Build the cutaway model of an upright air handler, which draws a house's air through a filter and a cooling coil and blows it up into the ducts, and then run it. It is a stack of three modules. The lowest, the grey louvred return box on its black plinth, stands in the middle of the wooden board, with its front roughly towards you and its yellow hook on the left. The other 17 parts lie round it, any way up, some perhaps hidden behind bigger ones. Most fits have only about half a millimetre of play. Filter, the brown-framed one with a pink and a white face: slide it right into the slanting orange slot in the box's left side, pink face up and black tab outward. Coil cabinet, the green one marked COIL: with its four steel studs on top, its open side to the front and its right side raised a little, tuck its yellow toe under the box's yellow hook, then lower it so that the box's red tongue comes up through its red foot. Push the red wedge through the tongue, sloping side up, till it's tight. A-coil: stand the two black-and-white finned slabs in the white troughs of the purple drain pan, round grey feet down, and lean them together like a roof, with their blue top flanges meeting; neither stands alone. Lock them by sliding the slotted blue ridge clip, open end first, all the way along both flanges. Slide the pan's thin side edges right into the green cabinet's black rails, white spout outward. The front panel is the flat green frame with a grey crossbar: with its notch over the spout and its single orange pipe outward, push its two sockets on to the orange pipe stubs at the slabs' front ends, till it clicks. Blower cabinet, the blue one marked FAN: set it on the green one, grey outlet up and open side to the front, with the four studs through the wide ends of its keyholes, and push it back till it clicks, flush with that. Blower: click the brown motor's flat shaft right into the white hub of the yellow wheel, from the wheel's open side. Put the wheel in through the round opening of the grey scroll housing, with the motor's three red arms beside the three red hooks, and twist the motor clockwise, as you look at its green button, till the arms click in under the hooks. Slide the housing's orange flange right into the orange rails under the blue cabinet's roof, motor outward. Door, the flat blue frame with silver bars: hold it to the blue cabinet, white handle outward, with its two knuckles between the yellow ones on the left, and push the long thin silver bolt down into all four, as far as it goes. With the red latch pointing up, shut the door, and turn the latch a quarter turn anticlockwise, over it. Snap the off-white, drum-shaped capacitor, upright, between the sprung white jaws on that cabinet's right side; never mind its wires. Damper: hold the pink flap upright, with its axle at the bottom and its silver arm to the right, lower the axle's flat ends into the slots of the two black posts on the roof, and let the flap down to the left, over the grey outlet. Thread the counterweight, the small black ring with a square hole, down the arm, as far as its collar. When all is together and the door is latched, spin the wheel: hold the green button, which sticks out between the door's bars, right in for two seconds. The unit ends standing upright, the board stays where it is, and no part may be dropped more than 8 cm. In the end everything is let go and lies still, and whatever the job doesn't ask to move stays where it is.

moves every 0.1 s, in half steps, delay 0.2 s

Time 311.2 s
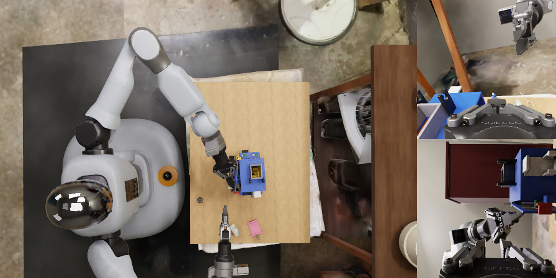C589 R522917191502500600500600500022e467847091 L533931204538543418408526470000e450870333

L509502495500494500500
L509504495500494500500
L509502495500496500500
L507502495500496502500
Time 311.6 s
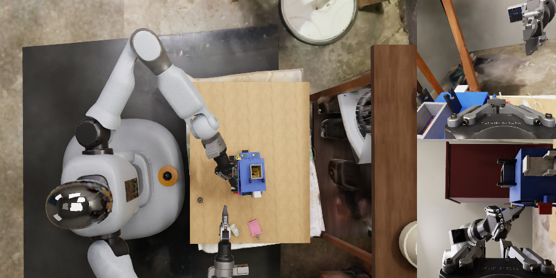C589 R522917191502500600500600500022e468846092 L536931204543542420410526465000e452870333

L508502497
L503504496
hold
hold
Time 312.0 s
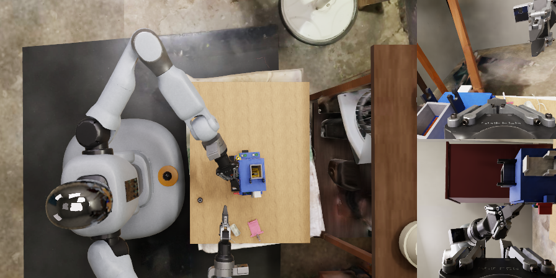C589 R522917191502500600500600500022e468846092 L537931203545542421411525463000e453870332

hold
R516526504492498501479
R529554508484494500479
R523544507488494500488
R523548507488494500500
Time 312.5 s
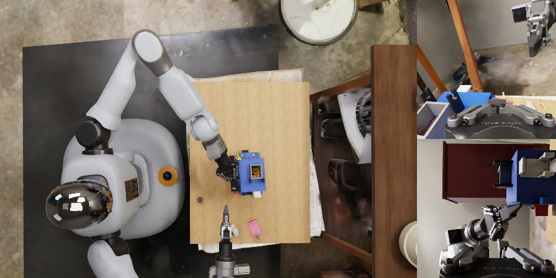C589 R524920192501504600500600496007e470846094 L537932203545543421411525463000e453870332

R529560508484494500500
R529558508484494500500
R527556510484494500500
R528558514484494500500e545508549
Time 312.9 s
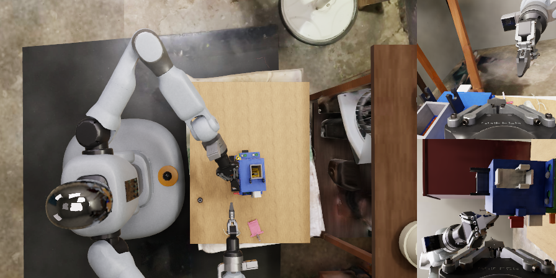C589 R529930193497513599501599487000e479848101 L537932203545543421411525463000e453870332

R521538511490496501500e534504541
R508522515
R501514520
R497508524
